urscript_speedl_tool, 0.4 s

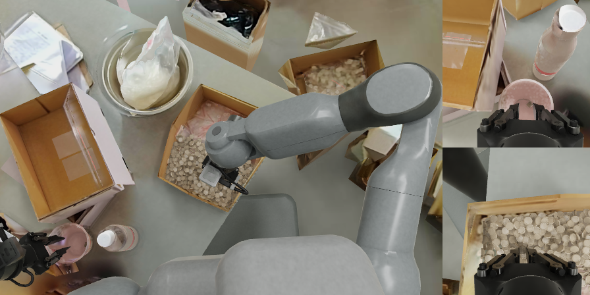R -9 1187 162, -7 99 -11, -88 -1 48, 13. L -378 1081 -12, 29 94 19, 55 0 -84, 25. Camera 1228, 0 98 20, 100 0 0

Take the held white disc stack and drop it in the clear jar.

speedl(in_tool([0.000, 0.001, 0.000, 0.00, 0.00, 0.00]), a=5) # right
rq_move(241) # right
speedl(in_tool([0.034, 0.002, -0.073, -0.09, 0.19, 0.09]), a=5) # left
rq_move(154) # left
